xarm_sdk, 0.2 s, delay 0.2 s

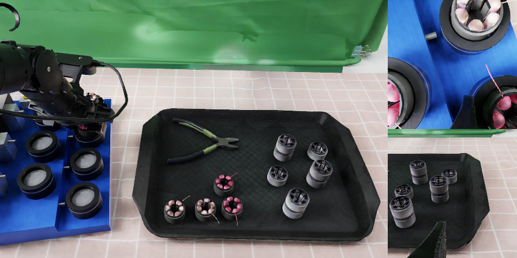R 174 -293 138, 95 2 -31, 3 -100 0, 100. L 448 224 68, 41 -7 -91, -16 -99 0, 55. Camera 17 28 521, 68 -2 -73, 0 -100 2
right.set_servo_cartesian([174.4, -293.5, 138.3, -179.5, -72.0, 0.9])
right.set_gripper_position(850)
left.set_servo_cartesian([448.1, 223.7, 67.7, 179.8, -24.6, -9.4])
left.set_gripper_position(472)

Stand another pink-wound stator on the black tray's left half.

right.set_servo_cartesian([174.4, -293.5, 138.5, -179.6, -72.0, 1.0])
left.set_servo_cartesian([448.4, 223.9, 67.7, 179.9, -24.6, -9.4])
left.set_gripper_position(226)
